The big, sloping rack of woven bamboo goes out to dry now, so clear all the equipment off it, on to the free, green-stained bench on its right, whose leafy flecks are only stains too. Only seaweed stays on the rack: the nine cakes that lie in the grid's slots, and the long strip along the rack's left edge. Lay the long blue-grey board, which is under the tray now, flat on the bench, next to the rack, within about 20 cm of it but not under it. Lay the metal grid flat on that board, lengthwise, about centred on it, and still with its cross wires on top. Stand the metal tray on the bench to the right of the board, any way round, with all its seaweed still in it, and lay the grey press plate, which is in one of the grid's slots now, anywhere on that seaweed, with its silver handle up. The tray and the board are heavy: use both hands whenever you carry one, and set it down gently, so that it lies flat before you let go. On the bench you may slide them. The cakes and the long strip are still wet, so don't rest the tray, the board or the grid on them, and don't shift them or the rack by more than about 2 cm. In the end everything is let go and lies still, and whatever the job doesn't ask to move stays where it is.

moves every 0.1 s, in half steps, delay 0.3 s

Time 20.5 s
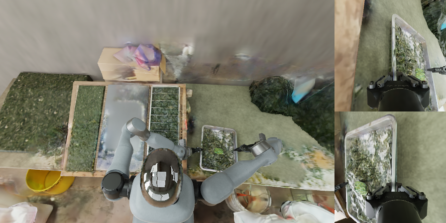C557 R639837374442581514579559485013e627716324 L575834375568566532571431490012e449731370

R504510502 L502510496
R504510502 L502510496
R504506502 L502506496
R504502504
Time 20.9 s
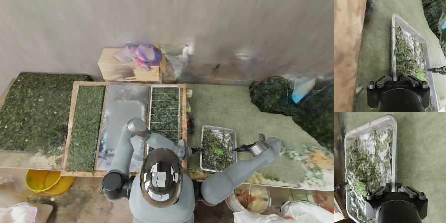C557 R639838374442581514579559485013e627718325 L575836375568566532571431490012e450731370

R503500503
R504498502
R504498502 L502500496
R504498502 L502500496
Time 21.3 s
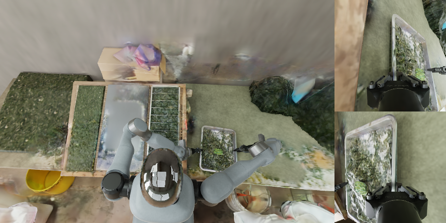C557 R639840374442581514579559486013e627719325 L575837375568566532571431490012e451731370

R504498502 L502500496
hold
hold
hold
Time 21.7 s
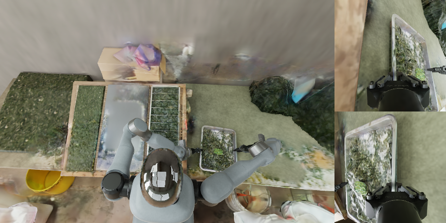C557 R639839374442581514579559486013e627719325 L575837375569565532571431489012e451731370

hold
R501500501500500500527 L499502499499500501529
R501500501500500500527 L499502499499500501529
R500502500500500500523 L499500499500500500524
R496504496499500501508 L497506497499500501508
R496504496 L496508496
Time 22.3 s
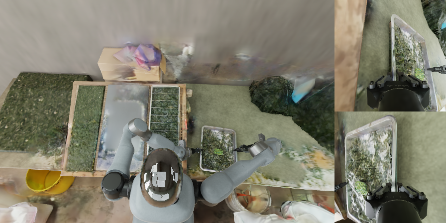C557 R640839374443581514580559486024e627719325 L575836375569565532571431489024e451731370

R497502497 L496506498
L496504498
L497504500
R500492503 L486476494
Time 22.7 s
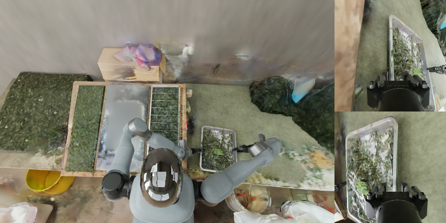C557 R640839374442581514579559486039e627720325 L576836375569565532571430489039e451730370

R504484504 L473448487
R504482504 L475440488e442488506
R504480502 L471444484e429500501
R503478500500500497500 L459448478497504500500
R504476502 L457442475497506500500
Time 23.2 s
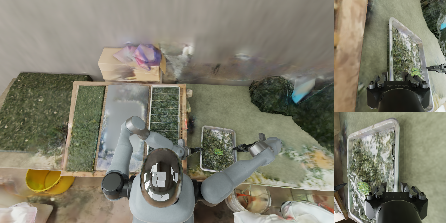C557 R640837375442580514579560486039e627718325 L572831374568565532572431488040e447727371

R501482501 L473456487e446494496
R493480504502502496500 L465470484497506500500e437500492
R487474504502502493500 L447474479494510503500
R477468505503500494500 L434466483496512504500
